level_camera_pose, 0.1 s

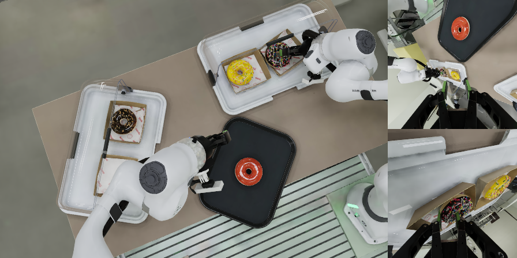R 338 1266 558, -44 85 28, -89 -38 -24, 37. L 70 1064 203, 46 79 41, -82 56 -16, 52. Camera 1299, 0 98 21, 100 0 0
R585817389456585528411462476037 L517766301546579541418556484052

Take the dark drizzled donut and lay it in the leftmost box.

R585815389457586528410463476000
